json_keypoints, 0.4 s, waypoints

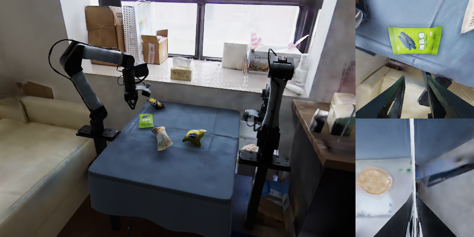R 346 -377 -54, 11 26 -96, 99 1 12, 5. L 151 269 104, 1 -4 -100, -92 -40 1, 45. Camera -879 -256 671, 84 23 -50, 26 -96 0
{"right": {"points": [332.0, -407.7, 61.4, 333.4, -377.1, -55.3, 357.8, -376.8, -52.4]}, "left": {"points": [149.5, 274.3, 224.2, 121.2, 256.5, 104.6, 180.5, 282.0, 104.1]}}

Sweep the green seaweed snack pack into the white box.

{"right": {"points": [332.1, -407.7, 61.4, 335.6, -377.0, -55.0, 355.5, -376.9, -52.7]}, "left": {"points": [162.0, 243.5, 165.2, 120.8, 252.6, 48.3, 180.1, 278.8, 47.4]}}
